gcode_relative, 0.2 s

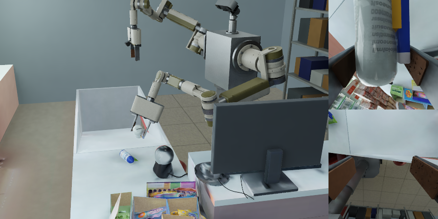R 427 -370 451, -1 1 -100, 0 -100 -1, 84. L 533 52 162, 40 4 -92, -78 54 -32, 61. Camera 984 1680 894, -32 -88 -34, -94 34 0

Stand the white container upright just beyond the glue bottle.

T2 G91 G1 X21.5 Y-11.5 Z12.2 A7.7 B-6.7 C-7.4 S49.9
